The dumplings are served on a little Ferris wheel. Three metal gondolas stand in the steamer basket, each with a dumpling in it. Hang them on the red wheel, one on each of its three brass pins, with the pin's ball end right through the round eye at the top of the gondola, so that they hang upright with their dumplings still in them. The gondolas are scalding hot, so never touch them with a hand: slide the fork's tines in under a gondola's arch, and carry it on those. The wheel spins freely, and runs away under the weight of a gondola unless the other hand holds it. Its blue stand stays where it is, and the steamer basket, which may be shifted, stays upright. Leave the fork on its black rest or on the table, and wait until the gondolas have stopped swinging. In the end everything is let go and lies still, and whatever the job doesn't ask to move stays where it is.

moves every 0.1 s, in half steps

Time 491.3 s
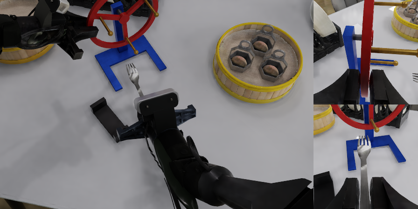C560 R496658348467536587594505533010 L465643384573547550555503417008

R604504502491544495491
R604504502491544497491
R606504501491544497491
R608506503489544496491
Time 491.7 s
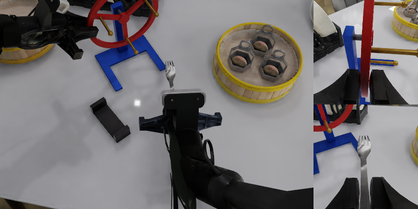C560 R512657348491540591600506507010 L465643384573547550555503417008

R609508501489544494491
R608510501489544494491
R605510499489542494491
R597514509489538496491
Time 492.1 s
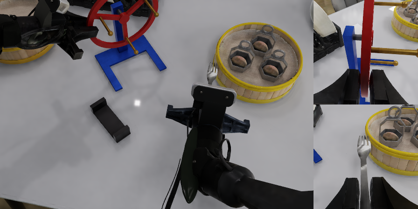C560 R531657348518544588597504478010 L465643384573547550555503417008

R586514521489532496491
R557516527493518495491
R531524529495506495491
R505526521495496495491
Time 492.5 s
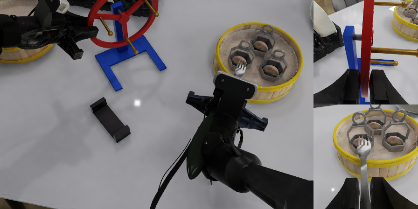C560 R542657351531545583593504463010 L465643384573547550555503417008

R494522513495492495491
R489518510495490497491
R489516508495490497491
R489516508495490497491
